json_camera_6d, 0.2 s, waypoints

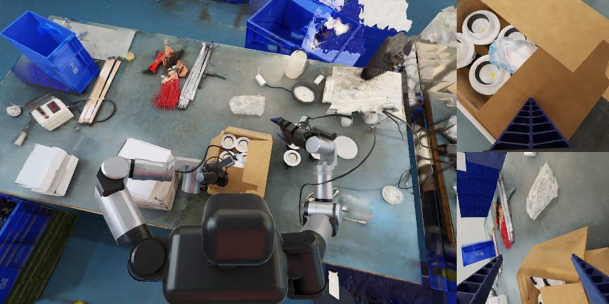R 232 -125 1161, -46 -42 78, 46 65 61, 95. L -6 104 1111, 48 4 88, 51 80 -32, 0. Camera 1213, 2 -39 -92
{"right": {"position": [0.232, -0.125, 1.161], "rotation": [0.761, -0.640, 0.108, 0.455, 0.645, 0.614], "gripper": 0.095}, "left": {"position": [-0.006, 0.104, 1.111], "rotation": [0.712, -0.602, -0.360, 0.511, 0.797, -0.321], "gripper": 0.000}}

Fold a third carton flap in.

{"right": {"position": [0.245, -0.143, 1.166], "rotation": [0.846, -0.508, 0.163, 0.329, 0.737, 0.591], "gripper": 0.096}, "left": {"position": [-0.007, 0.105, 1.113], "rotation": [0.713, -0.605, -0.354, 0.513, 0.795, -0.323], "gripper": 0.000}}
